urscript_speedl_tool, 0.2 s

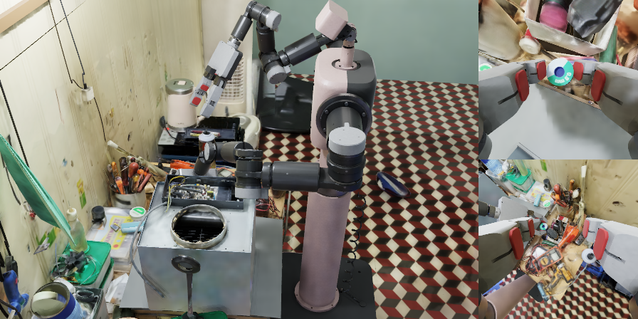R -152 948 1727, -48 82 -32, -38 13 91, 106. L -214 1272 1550, -29 87 41, 95 21 23, 49. Camera 1344, 0 56 83, 100 0 0

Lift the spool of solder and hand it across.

speedl(in_tool([0.000, 0.000, 0.000, 0.00, 0.00, 0.00]), a=5) # right
rq_move(0) # right
speedl(in_tool([0.012, -0.016, -0.039, 0.14, -0.06, -0.31]), a=5) # left
rq_move(138) # left
